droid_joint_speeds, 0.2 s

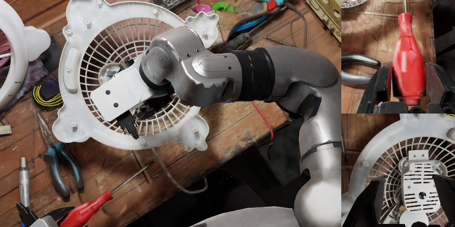R joints -65 -33 51 -16 -2 62 69, 268 1 155, 7 40 -91, 97 19 15, 51. L joints 21 42 11 -7 -5 -14 -74, 135 162 73, 19 -76 -63, -98 -20 -5, 33. Camera 87 9 782, 21 -9 -97, -39 -92 0

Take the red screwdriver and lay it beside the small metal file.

[0.04, -0.27, -0.19, -0.42, 0.13, 0.31, 0.19, 0.36, 0.02, 0.32, 0.04, -0.87, -0.31, 0.78, 0.03, 0.79]
